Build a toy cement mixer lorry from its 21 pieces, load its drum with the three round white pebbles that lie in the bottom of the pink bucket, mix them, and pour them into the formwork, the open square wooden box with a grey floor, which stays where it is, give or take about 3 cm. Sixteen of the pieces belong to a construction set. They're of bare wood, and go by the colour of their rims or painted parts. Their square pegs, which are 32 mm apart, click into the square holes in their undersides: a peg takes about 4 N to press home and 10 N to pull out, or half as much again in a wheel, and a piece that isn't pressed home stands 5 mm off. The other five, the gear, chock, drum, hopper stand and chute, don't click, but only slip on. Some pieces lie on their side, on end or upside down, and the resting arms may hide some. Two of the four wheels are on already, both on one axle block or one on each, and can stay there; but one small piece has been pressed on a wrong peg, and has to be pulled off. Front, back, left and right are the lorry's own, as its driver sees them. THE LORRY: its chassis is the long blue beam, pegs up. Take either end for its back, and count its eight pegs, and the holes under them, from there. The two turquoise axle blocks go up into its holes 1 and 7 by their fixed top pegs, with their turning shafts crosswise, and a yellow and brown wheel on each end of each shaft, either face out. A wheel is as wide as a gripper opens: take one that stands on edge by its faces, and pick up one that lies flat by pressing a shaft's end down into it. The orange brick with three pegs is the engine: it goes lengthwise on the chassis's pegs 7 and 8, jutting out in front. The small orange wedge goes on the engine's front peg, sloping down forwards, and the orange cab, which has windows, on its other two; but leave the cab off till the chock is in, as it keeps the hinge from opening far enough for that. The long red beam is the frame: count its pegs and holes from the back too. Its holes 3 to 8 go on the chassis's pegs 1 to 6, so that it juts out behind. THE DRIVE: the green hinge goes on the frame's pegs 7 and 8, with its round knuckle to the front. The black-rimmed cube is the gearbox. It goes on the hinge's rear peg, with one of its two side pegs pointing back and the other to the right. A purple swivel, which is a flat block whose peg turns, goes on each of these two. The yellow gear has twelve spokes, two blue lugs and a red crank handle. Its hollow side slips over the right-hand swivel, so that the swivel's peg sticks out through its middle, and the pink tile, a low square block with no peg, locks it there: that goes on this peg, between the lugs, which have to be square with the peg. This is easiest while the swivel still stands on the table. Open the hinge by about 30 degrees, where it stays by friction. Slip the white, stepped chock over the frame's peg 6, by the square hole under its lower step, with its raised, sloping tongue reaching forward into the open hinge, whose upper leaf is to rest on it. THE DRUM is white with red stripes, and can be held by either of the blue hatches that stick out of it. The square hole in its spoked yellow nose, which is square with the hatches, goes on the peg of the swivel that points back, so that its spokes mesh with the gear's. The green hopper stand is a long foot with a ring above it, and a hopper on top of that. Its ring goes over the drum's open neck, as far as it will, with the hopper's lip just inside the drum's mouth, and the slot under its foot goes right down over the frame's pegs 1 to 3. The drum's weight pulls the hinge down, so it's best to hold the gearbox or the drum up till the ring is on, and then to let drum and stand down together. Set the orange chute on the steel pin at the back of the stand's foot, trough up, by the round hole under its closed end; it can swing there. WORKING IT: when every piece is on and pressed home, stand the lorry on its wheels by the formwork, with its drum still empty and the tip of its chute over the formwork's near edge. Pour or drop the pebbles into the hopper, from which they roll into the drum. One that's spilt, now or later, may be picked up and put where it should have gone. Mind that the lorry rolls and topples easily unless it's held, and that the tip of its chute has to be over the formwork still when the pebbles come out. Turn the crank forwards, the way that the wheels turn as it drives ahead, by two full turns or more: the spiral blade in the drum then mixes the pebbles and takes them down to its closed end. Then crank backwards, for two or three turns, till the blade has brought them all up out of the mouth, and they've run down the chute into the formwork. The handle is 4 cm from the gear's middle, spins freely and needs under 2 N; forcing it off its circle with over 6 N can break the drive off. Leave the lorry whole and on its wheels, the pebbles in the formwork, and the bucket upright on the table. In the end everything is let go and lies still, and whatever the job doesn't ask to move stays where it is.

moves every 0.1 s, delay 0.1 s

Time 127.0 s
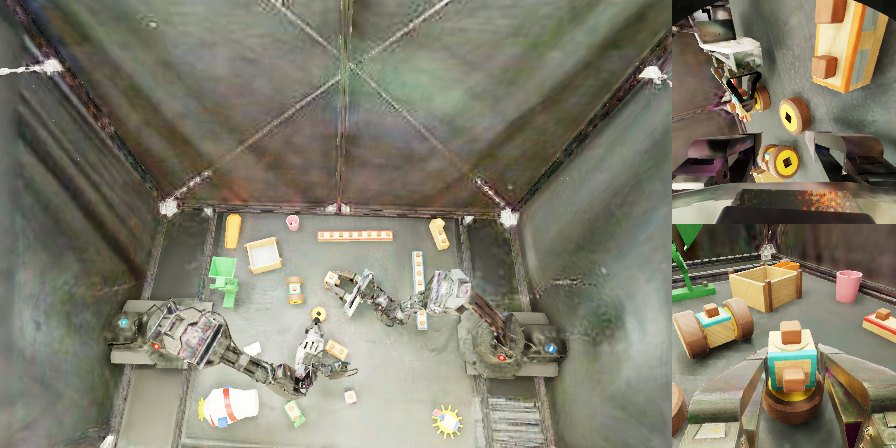C564 R500799350413502549549498587031 L491798314519553583529417547044

R503513499498500497490
R503512499498500497490
R503513499498500497490
R504515499498500496490
R505518499497500494490
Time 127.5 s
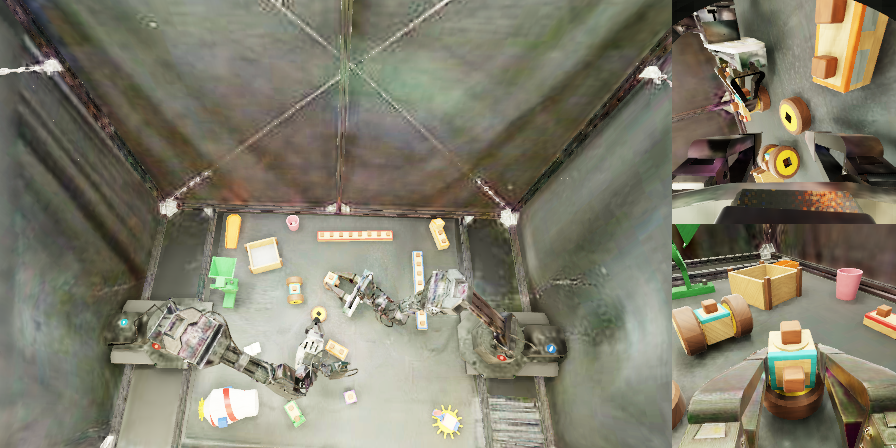C564 R500800351413503549549498587031 L491798314519553583529417547044

R506522499497500493490
R506526498496499492490
R507529498496499491490
R507528498496500491490
R508530498496500491490
R500500500500500500490
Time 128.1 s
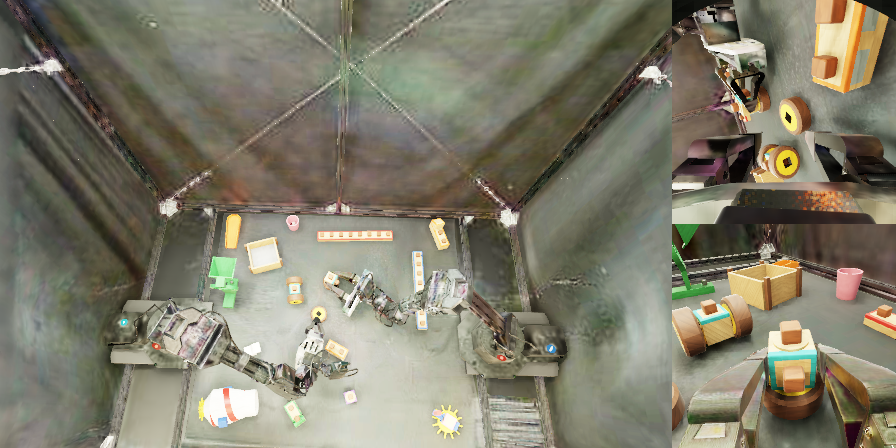C564 R499800351413503549549499587031 L491798314519553583529417547044

R500500500
R501503500
R501503500
R501490501 L490489495493497500500
R501477502 L480479491486495499500
R495473498497499496490 L474471487481494499500
R488473495495497494490 L472471485480494499500
R491482496496497495490 L481482490487496499500
R486488493495496493490 L481484488486497499500
